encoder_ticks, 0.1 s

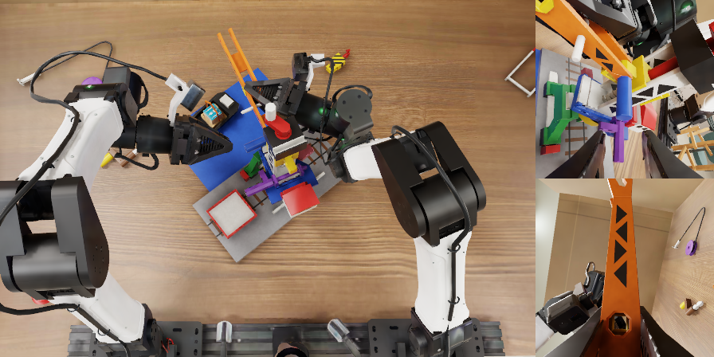R joints 22 128 58 80 -48 89, 427 55 181, 34 93 12, 18 6 -98, 22. L joints 2 107 73 -62 70 44, 324 103 181, 1 -94 -33, -61 -27 75, 24. Camera 29 21 890, 31 1 -95, -1 -100 -1
2295,3502,2709,2960,1498,3062,22,2069,3262,2873,1345,2841,2548,24

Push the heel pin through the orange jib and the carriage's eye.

2295,3502,2709,2960,1498,3063,0,2074,3263,2876,1343,2846,2551,23
